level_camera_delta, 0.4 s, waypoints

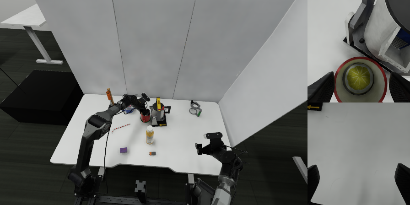R 305 720 300, -10 77 63, 99 1 14, 91. L -32 834 601, 41 88 25, 61 -6 -79, 67. Camera 938, 3 77 63, 100 -3 0

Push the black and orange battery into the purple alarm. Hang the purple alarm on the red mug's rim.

R477513516490512529460 L480468484497495499499
